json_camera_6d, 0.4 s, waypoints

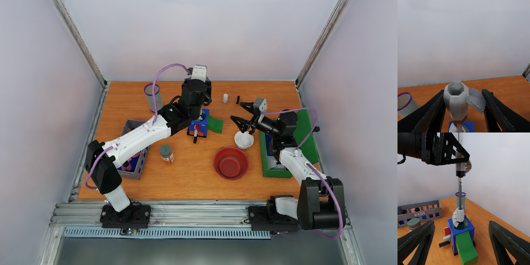R 153 -81 834, -84 -47 28, 55 -73 41, 68. L 6 -198 805, 16 -73 66, 99 13 -10, 45. Camera 966, -1 -51 -86
{"right": {"position": [0.153, -0.081, 0.834], "rotation": [-0.016, -0.500, -0.866, 0.547, -0.729, 0.412], "gripper": 0.068}, "left": {"position": [0.006, -0.198, 0.805], "rotation": [0.015, -0.667, -0.744, 0.987, 0.129, -0.096], "gripper": 0.045}}

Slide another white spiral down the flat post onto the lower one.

{"right": {"position": [0.153, -0.081, 0.835], "rotation": [-0.014, -0.504, -0.864, 0.550, -0.725, 0.414], "gripper": 0.069}, "left": {"position": [0.004, -0.195, 0.814], "rotation": [0.017, -0.673, -0.740, 0.988, 0.127, -0.093], "gripper": 0.039}}
